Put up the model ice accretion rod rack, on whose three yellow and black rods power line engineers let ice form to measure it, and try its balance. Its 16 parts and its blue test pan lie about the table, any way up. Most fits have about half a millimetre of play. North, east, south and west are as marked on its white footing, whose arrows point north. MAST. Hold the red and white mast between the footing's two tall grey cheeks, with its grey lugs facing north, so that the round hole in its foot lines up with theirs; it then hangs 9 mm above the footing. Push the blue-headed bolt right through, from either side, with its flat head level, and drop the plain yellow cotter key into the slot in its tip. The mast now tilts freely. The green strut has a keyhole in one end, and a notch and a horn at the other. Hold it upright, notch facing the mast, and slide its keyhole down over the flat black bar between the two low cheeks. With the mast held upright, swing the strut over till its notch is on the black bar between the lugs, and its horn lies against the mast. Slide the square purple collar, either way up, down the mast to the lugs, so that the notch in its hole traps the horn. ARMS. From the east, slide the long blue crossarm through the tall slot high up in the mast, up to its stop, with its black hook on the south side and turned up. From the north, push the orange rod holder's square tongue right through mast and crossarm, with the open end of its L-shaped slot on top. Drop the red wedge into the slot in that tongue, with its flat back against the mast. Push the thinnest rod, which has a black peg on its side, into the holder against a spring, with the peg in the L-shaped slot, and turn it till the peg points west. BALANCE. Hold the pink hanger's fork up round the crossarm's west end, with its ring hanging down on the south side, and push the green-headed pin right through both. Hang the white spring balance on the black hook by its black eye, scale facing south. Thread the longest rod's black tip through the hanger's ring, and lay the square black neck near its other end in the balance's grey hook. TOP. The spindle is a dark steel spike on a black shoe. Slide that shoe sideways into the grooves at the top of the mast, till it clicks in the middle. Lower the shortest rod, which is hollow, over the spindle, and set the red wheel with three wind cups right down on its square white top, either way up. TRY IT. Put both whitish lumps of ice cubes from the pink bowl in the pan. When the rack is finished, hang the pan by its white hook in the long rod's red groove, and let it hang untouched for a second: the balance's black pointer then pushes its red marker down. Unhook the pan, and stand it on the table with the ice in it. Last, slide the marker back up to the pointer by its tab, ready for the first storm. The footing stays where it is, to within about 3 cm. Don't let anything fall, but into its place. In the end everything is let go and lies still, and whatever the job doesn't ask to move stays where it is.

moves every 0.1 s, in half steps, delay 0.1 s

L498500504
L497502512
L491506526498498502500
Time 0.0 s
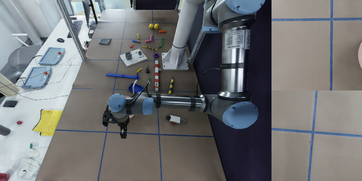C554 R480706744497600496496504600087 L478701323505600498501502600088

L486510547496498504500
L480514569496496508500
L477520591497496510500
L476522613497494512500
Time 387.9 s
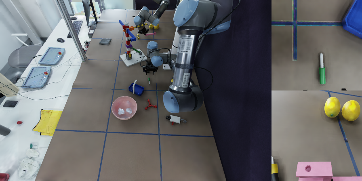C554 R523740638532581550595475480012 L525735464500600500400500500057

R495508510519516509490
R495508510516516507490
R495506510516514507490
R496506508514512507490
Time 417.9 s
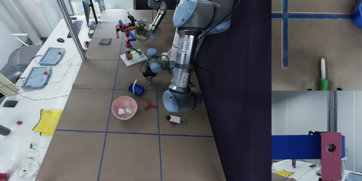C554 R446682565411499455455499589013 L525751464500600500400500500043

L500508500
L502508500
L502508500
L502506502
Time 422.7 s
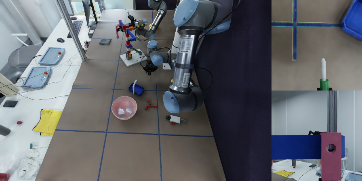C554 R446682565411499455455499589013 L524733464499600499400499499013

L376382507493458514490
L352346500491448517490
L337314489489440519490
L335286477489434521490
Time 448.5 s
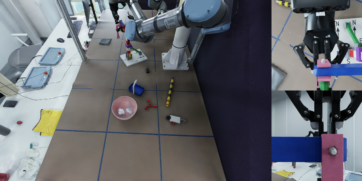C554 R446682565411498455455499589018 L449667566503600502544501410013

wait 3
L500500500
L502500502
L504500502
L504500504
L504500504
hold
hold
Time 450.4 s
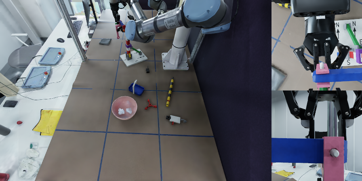C554 R446682565411498455455499589018 L451667566503600503544501410039

L498502498
L496502498
L496500498
L496500498
hold
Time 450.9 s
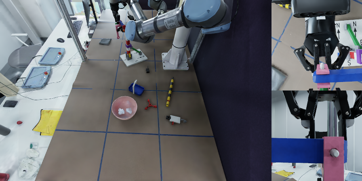C554 R446682565411498455455499589018 L450667567503600503544502410039

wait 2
L500490500
L500478500
L500454500
L502430502
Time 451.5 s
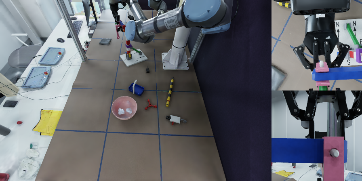C554 R446682565411498455455499589018 L450667566503600503544501410039

L502426504
L502430502
L502448502
L502464504
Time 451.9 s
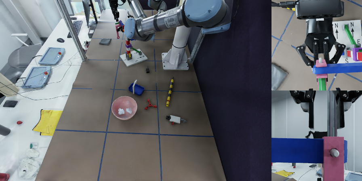C554 R446682565411498455455499589018 L450659565503600503544501410039

L502478504
L502486504
L504490504
L504492504
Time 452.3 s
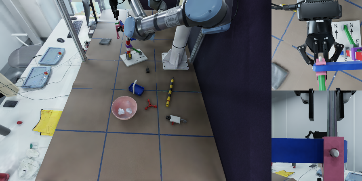C554 R446682565411498455455499589018 L450657565503600503544501410039

L504492504
L502494504
L502498502
L500500502
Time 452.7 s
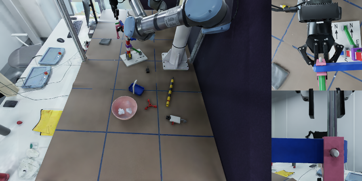C554 R446682565411498455455499589018 L450656566503600503544502410039

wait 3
L500494492498502500500
L499474474492510502500
L499444444486522503500
L503408412480536503500
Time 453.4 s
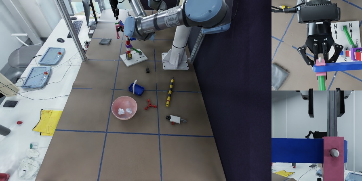C554 R446682565411498455455499589018 L450655565503600502543501410039

L510376381474548503500
L520356357470556500500
L530348342468560498500
L538352342470560494500
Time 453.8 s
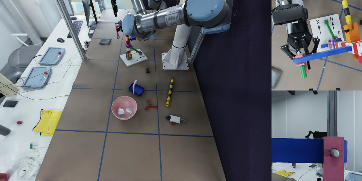C554 R446682565411498455455499589018 L451642553501600492526492404039

L540370356472554493500
L536398386478542493500
L526432423486528495500
L516460453492516496500
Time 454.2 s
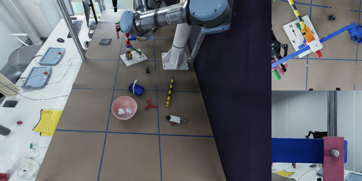C554 R446682565411498455455499589018 L455626536500598481504481402039

L509478476496508498500
L503490488
L502494494
L500498496
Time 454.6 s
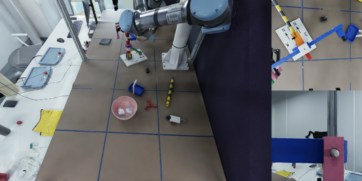C554 R446682565411498455455499589018 L457622532500598478498478402039

hold
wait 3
L498506500
L496518492500504498500
L491536480500512496500
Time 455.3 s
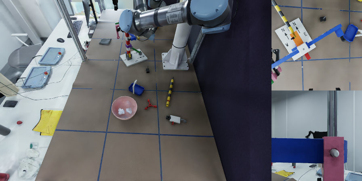C554 R446682565411498455455499589018 L457622531500598478498478402039

L486560467500520494500
L483584451501530490500
L481608435501538488500
L482628417501546484500
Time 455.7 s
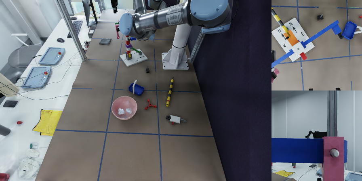C554 R446682565411498455455499589018 L455628528500598478491478403039

L485648401503554482500
L488662382503562480500
L495674366505568480500
L504680350505574478500
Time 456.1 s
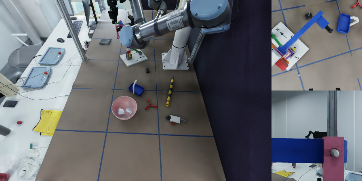C554 R446682565411498455455499589018 L452644516502598478469480407039

L515684335505578476500
L529684322507584476500
L544680311507586474500
L540636354505568480500
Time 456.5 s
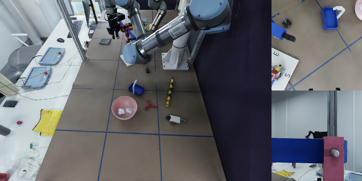C554 R446682565411498455455499589018 L453665497505598479440486421039

L550628347505568480500
L562622341507570480500
L577622322509578478500
L592620309509584476500
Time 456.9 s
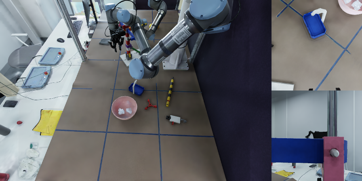C554 R446682565411498455455499589018 L458682478507598480419494442039

L606610302511588475500
L616596304511588475500
L624582309511588475500
L627564317511586477500
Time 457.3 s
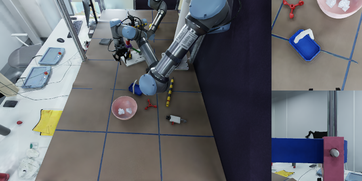C554 R446682565411498455455499589018 L469695454510598481403504474039

L629550329511582477500
L628536343511578479500
L623522357511572479500
L616512374511566481500
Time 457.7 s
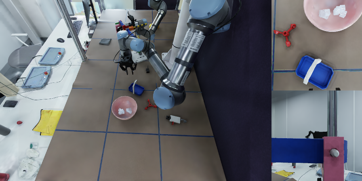C554 R446682565411498455455499589018 L484702433512598482401514509039

L606504390509560483500
L595498407509552485500
L582496426507544488500
L567494442506534492500
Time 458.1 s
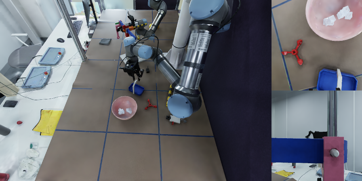C554 R446682565411498455455499589018 L497703419514597482408519534039

L548496459504526494500
L533498476504516496500
L519500487502510496500
L512500493
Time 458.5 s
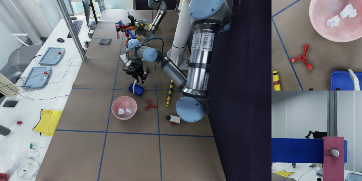C554 R446682565411498455455499589018 L503702413514597482413521544039

L508500498
L506500500
L504502500
hold
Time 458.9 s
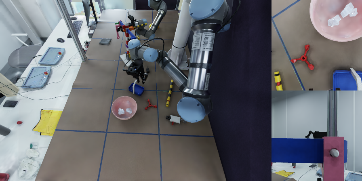C554 R446682565411498455455499589018 L504702413515597483414522546039

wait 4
L500502498
L504506494500504498500
L507514488500512494500
L515526477501520488500
L524536469503528482500
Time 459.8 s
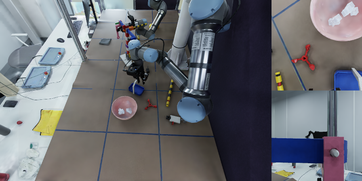C554 R446682565411498455455499589018 L504703412516597482415523548039

L532546458503536476500
L539556450504542470500
L547562441506550466500
L555568433510554461500
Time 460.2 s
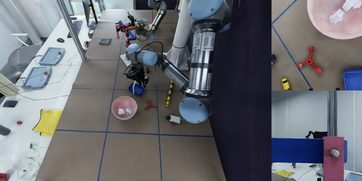C554 R446682565411498455455499589018 L508708408522596481425530559039

L562572425512558457500
L568574418516560455500
L572574414520562453500
L575572410523562451500
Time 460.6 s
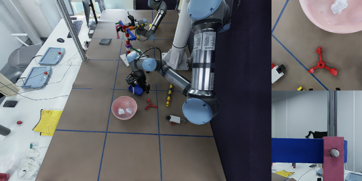C554 R446682565411498455455499589018 L515717399534592478446538576039

L579570408525562451500
L581566406527560450500
L583564406532558452500
L583558406532556452500
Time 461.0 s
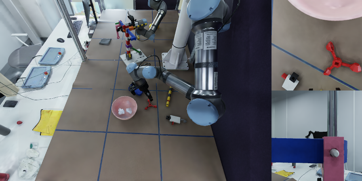C554 R446682565411498455455499589018 L524725388546586476476538589039

L581554408534552454500
L577546412534548456500
L574540418532542460500
L568534424530536464500
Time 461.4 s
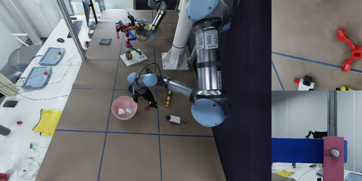C554 R446682565411498455455499589018 L534732377557579476503527596039

L561530433528532468500
L553524441525526475500
L542518454521520479500
L530512466515514485500
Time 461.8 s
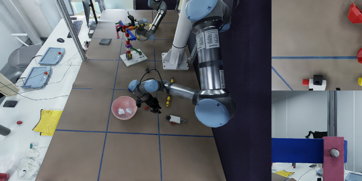C554 R446682565411498455455499589018 L541736369564573477519514597039

L519508479509510489500
L511504487506506494500
L506502494
L504500496
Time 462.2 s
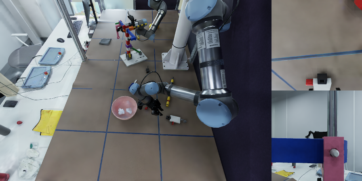C554 R446682565411498455455499589018 L544737366566571477524508597039

hold
hold
hold
hold
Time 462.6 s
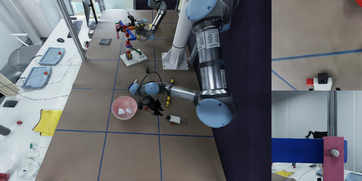C554 R446682565411498455455499589018 L544737366567571477525508597039

hold
hold
L508508500500500502513
L514516497500500502513
L522524495500500502513
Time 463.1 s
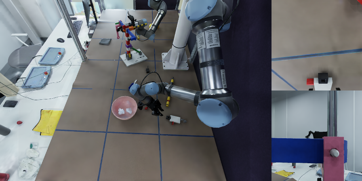C554 R446682565411498455455499589018 L545737365567571477525508597039

L526530493500500500513
L528530491
L528530491
L526528493
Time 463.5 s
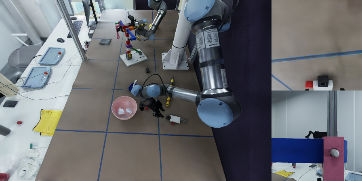C554 R446682565411498455455499589018 L547740365566571477525508596052

L524526493
L522522493
L520520493
L518518495
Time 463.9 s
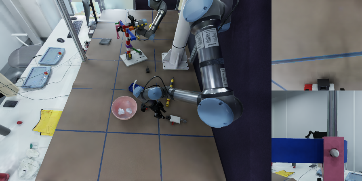C554 R446682565411498455455499589018 L550743364566571477525508596052

L516518495
L514516495
L512514495
L512514495
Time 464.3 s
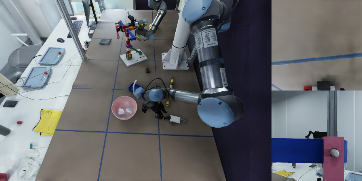C554 R446682565411498455455499589018 L552745363566571477525508596052

L510512495
L510512497
L508510498
L506508498
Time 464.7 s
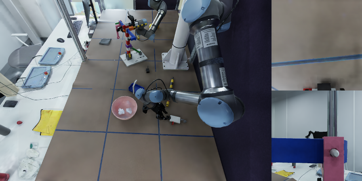C554 R446682565411498455455499589018 L553747363566571477525508596052

L506508498
L506506498
L506506498
L506506498
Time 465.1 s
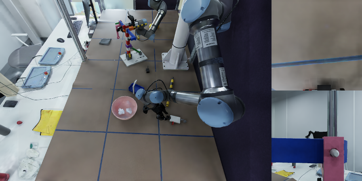C554 R446682565411498455455499589018 L554748362566571477525508596052

L506506498502498500500
L506506498
L506508498
L506508498
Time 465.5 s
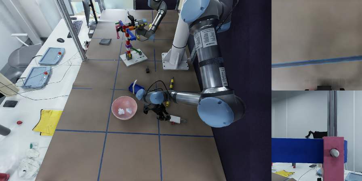C554 R446682565411498455455499589018 L555748362567571478525507597052

L506508500
L506506500
L504506500
L504504500
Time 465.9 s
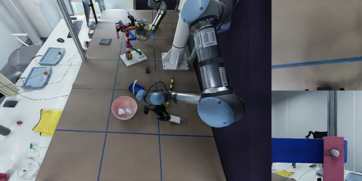C554 R446682565411498455455499589018 L556749362567571478524507597052

hold
hold
hold
hold
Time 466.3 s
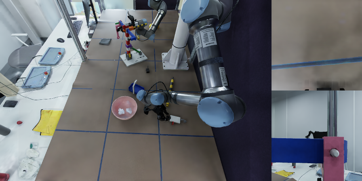C554 R446682565411498455455499589018 L556749362567571478524507597052

L500500500500500500460
L500500500500500500460
L500500500500500500460
hold
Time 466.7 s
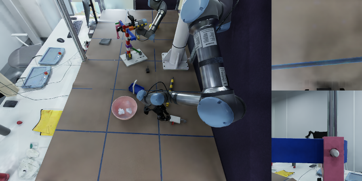C554 R446682565411498455455499589018 L556749362567571478524507597045

L500500500500500500462
L500500500500500500476
L500500500500500500476
L500500500500500500476
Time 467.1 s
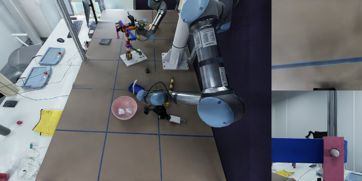C554 R446682565411498455455499589018 L556749362567571478524507597024

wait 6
L500494500
L500486500
L498470500
L498456500
L498446500
L498438500
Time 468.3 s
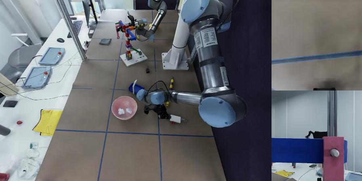C554 R446682565411498455455499589018 L556747362567571478524507597024

L498444500
L498452500
L498468500
L498480500
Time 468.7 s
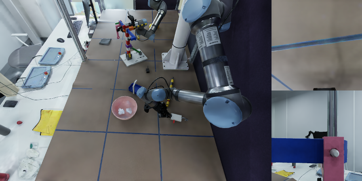C554 R446682565411498455455499589018 L556740362567571478524507597024

L498488500
L498494500
L498496500
hold
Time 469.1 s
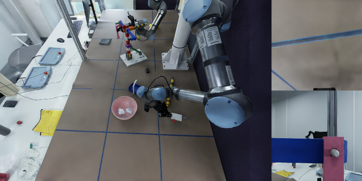C554 R446682565411498455455499589018 L556738362567571478524507597024

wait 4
L494502504496500502490
L477502519488500505490
L452500543477498511490
L424494574463498520490
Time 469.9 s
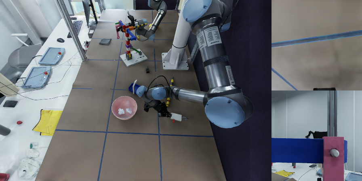C554 R446682565411498455455499589018 L555738362566571477524509597024

L397482602449496529490
L375462629440494539490
L360438650432494548490
L352408664427492558490
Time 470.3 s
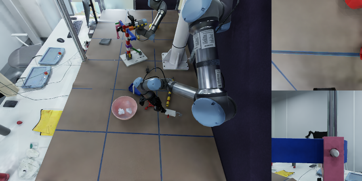C554 R446682565411498455455499589018 L544736373559572464520529593024

L353380670425492566490
L389398632443494553490
L397378630447494557490
L404360625451496561490
